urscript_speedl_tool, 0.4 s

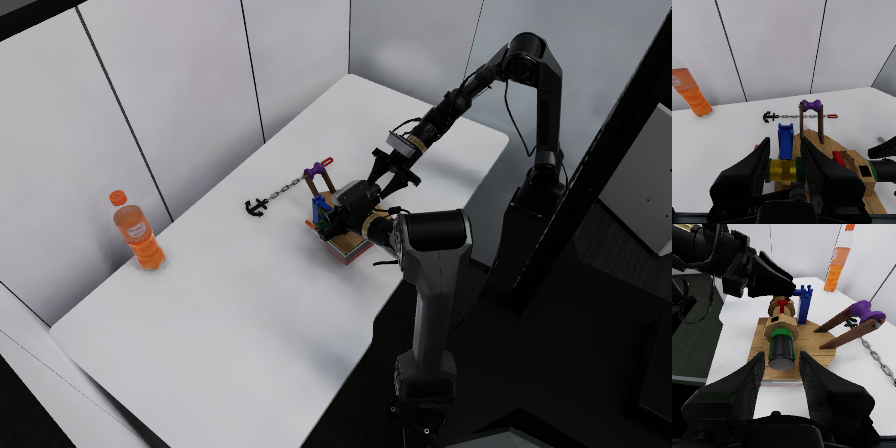R 97 824 769, -67 43 -60, -67 1 75, 42. L -16 788 678, -64 33 69, 74 1 68, 39. Camera 937, 0 78 62, 100 0 0

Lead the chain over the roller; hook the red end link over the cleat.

speedl(in_tool([-0.002, 0.019, -0.079, -0.07, -0.02, -0.03]), a=5) # right
rq_move(146) # right
speedl(in_tool([0.020, -0.003, -0.038, -0.11, -0.20, 0.03]), a=5) # left
rq_move(153) # left
